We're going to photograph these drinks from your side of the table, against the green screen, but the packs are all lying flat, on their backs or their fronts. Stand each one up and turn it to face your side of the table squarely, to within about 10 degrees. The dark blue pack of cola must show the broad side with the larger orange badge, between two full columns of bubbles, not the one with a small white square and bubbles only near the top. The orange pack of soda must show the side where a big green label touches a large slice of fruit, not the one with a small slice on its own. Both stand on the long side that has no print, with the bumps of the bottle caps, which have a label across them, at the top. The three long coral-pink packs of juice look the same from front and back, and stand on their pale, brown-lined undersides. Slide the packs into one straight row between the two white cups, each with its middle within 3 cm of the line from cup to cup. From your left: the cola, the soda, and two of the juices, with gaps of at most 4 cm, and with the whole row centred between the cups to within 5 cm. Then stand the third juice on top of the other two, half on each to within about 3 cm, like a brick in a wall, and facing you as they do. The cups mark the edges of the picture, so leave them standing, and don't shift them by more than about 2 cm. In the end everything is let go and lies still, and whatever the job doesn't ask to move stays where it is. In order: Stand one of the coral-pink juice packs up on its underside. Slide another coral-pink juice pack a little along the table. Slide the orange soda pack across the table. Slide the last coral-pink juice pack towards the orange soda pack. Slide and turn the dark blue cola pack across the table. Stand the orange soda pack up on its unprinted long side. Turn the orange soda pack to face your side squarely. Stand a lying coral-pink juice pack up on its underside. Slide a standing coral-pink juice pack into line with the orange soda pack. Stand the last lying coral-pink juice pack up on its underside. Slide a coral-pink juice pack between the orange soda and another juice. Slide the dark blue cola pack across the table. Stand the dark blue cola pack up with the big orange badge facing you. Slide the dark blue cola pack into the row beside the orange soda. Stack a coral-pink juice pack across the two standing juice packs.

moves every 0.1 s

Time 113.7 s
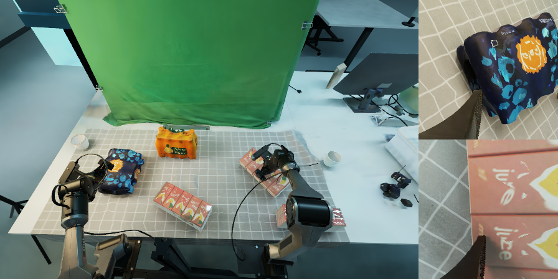C551 R576703366504595530578478559091 L398674338478579558547457577100

R485507487508498486500
R485507486509498485500
R485506486510498484500
R484505484508498485500
R483504483506499486500
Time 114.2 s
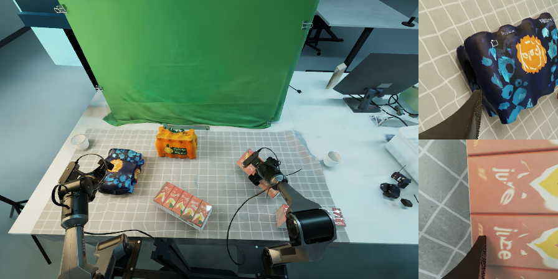C551 R571702363524586544569453555090 L398674338478579558547457577100

R481502481498501491500
R479499479492503496500
R476498476488504500500
R475499475486505502500
R475500475485505504500
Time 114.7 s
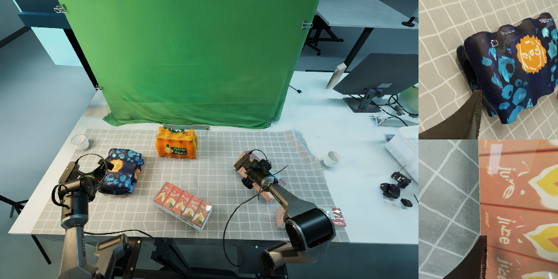C551 R563699356531588535568453556089 L398674338478579558547457577100

R476501476484504504500
R476502476484503505500
R477501477485502506500
R485501484490501504514
R492500491495500502500
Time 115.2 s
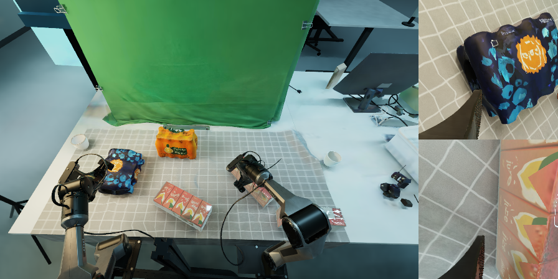C551 R554699349526595519574468560096 L398674338478579558547457577100

R497501496498500501495
R499501498499500501490
R499501499499500501494
hold
hold
